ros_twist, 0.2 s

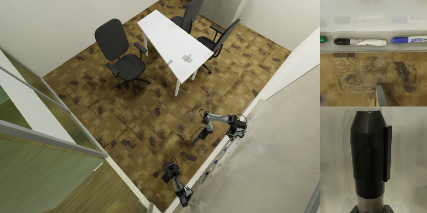R 273 -386 30, 57 0 -82, 82 0 57, 16. L 188 354 303, 46 -1 -89, -1 -100 0, 98. Camera -92 -374 1735, -27 29 -92, 72 69 0

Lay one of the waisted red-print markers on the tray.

right_twist: {linear: {x: 0.002, y: 0.002, z: -0.001}, angular: {x: 0.00, y: 0.00, z: 0.00}}
right_gripper: {position: 0.009}
left_twist: {linear: {x: 0.000, y: 0.000, z: 0.000}, angular: {x: 0.00, y: 0.00, z: 0.00}}
left_gripper: {position: 0.098}
